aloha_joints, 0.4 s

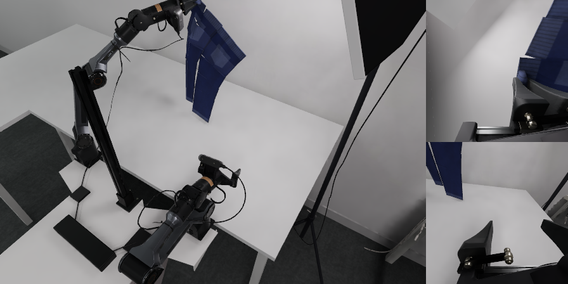R joints 0 1 1 2 20 -6, 179 -289 144, 94 2 -33, 5 -99 11, 100. L joints -30 107 -138 -4 25 115, 465 36 582, 85 -50 17, 32 24 -92, 12. Camera -423 -622 1002, 58 37 -73, 55 -83 1
[-0.526, 1.861, -2.411, -0.067, 0.445, 2.004, 0.12, 0.005, 0.014, 0.012, 0.040, 0.356, -0.106, 1.00]

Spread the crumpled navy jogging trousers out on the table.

[-0.519, 1.886, -2.428, -0.073, 0.394, 2.000, 0.00, 0.005, 0.014, 0.012, 0.040, 0.356, -0.106, 1.00]
